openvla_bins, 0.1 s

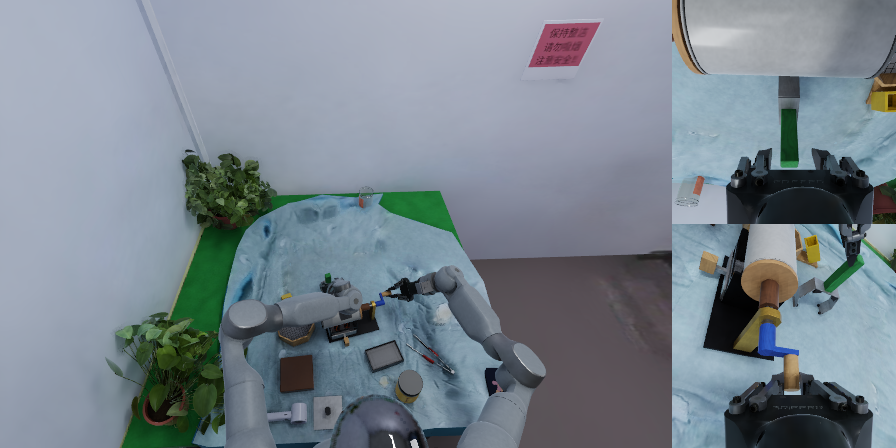R 213 288 1391, -65 30 70, -24 -95 19, 18. L -28 235 1372, -19 -3 98, -96 23 -18, 49. Camera 1345, -2 -67 -75

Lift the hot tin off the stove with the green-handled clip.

128 130 129 128 128 128 1 128 128 128 128 128 128 125
